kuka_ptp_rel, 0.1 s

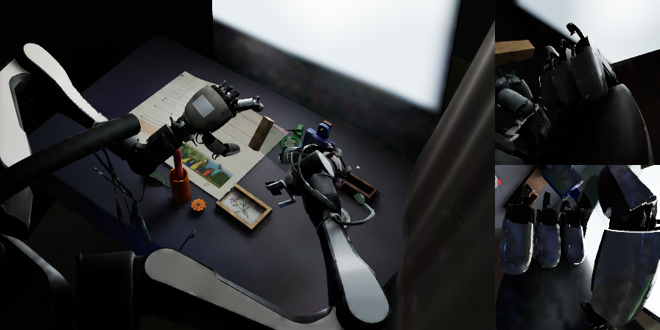R joints -6 -48 47 -37 -49 58, 436 -111 222, 33 92 -21, -66 39 65, 2, tips 22 81 70, 23 55 76, 9 71 10, 26 66 -2, 39 65 -17. L joints 42 -70 47 -27 -80 105, 462 18 215, 40 -79 -47, 68 -9 73, 89, tips 33 -122 79, 29 -5 84, 25 -66 19, 40 -65 2, 52 -63 -12. Camera -208 -462 1119, 51 36 -79, 58 -82 0

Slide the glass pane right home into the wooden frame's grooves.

R: GRIP(0.0)
L: PTP_REL {A1 -0.15, A2 -0.77, A3 0.62, A4 -0.12, A5 0.07, A6 0.24}
L: GRIP(93.8)
